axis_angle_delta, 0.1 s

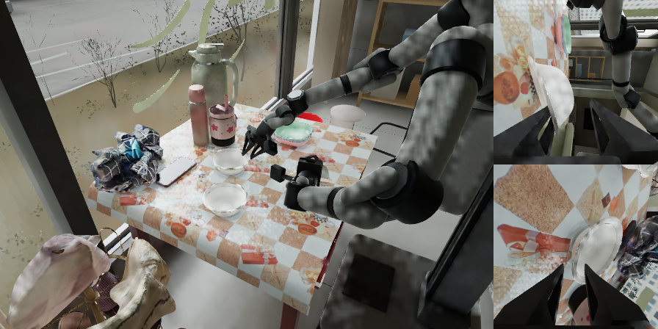R 589 6 46, 41 40 -82, 57 59 57, 34. L 343 40 109, 18 -98 -11, 3 -11 99, 50. Camera 130 821 673, 40 -71 -58, -87 -49 0

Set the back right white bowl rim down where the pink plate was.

right position: 0.4 1.1 -1.0; rotation: 0.81 0.43 0.40 0.5; gripper: 3.3
left position: -0.1 1.6 -0.7; rotation: 0.99 0.12 -0.01 7.1; gripper: 7.2
